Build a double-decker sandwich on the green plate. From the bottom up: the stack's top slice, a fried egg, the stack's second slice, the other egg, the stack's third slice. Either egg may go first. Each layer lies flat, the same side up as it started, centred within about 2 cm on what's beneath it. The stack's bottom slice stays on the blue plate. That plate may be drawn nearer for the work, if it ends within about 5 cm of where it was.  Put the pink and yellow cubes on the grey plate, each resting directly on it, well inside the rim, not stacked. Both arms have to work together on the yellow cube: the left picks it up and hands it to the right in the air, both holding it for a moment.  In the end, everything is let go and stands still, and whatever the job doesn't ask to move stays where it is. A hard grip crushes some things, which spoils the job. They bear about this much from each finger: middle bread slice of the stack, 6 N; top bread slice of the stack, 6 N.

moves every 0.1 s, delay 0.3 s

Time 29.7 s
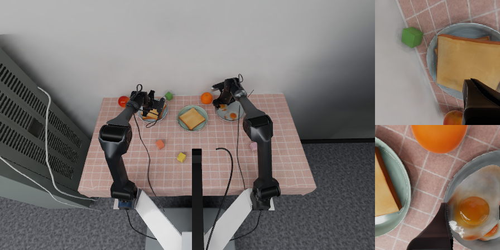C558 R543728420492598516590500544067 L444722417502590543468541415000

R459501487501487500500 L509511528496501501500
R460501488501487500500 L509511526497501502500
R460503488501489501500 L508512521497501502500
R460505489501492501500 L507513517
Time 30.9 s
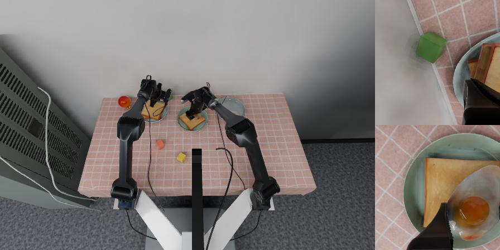C558 R504731406485598514572501570067 L450732436502594534466533412000

R501510503 L493496494503496499500
R503509502 L492495494502495499500
R503509502500501499517 L492496496502495499500
R504509501500501498517 L493496498502496499500
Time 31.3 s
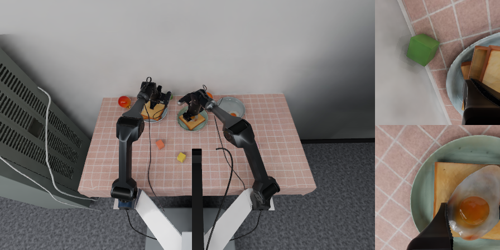C558 R500734406485598515572501569067 L450734433502594533467532411000

R504508501499501498510 L495497500502497500500
R504507501 L497497502502498500500
R504501500 L499491504
R504496499500501499500 L500484506
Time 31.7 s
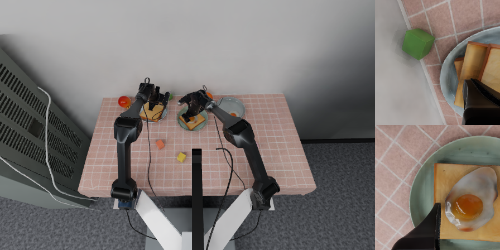C558 R500734406484598515572501569083 L448733431501594534471532410000

R509486499500502500500 L498477500503499500500
R513478499501504501500 L496474493503499500500
R526478504501509501500 L492479479504498500514
R537481509500514501500 L488483469506498500507
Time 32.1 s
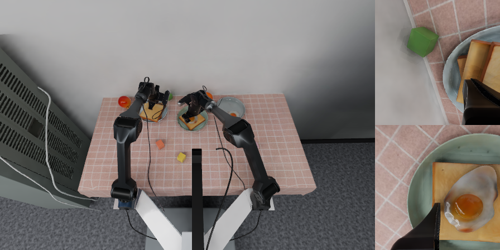C558 R501735406485598515573500568083 L448730432502594535471534410000

R532489509500512501500 L490489477506498500500
R534494510500513501505 L490491477506499500517
R537496511501515501505 L489492472506500501520
R536497511501515501500 L489493470506500501511
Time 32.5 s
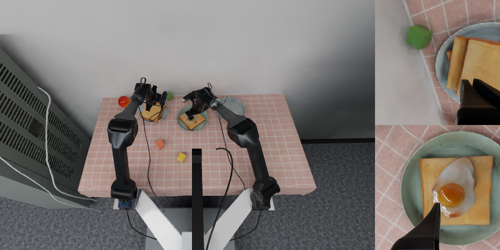C558 R508729407486598516579501562083 L446724424502593537472536411007

R540496512501516502500 L491497475508500501540
R542496511501517502500 L492502479509501501539
R539496509501515502500 L493505483508501501524
R539496507502516502505 L495506491508501501525
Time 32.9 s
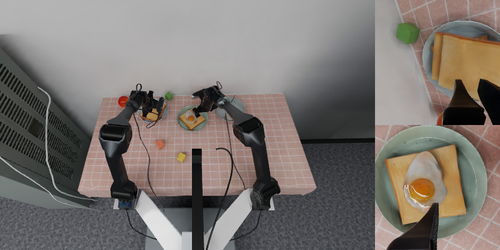C558 R521730410489598518588502547087 L442722413502591542474541413039

R541497506502517502505 L497505497507501501520
R538497505502516502500 L498504501506501500510
R540497504501516501500 L498502502505501500500
R541497502501516501500 L499499503504501501500
